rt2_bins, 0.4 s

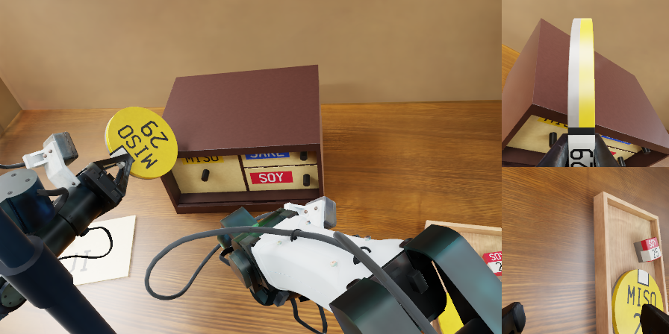R 239 -198 117, 56 -55 -62, -8 -78 62, 64. L 310 165 251, 97 -21 -14, -8 -79 61, 12. Camera -116 -201 700, 66 24 -71, 18 -97 -16

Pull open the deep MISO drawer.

0 146 168 125 177 99 129 83 116 139 138 176 135 99 255
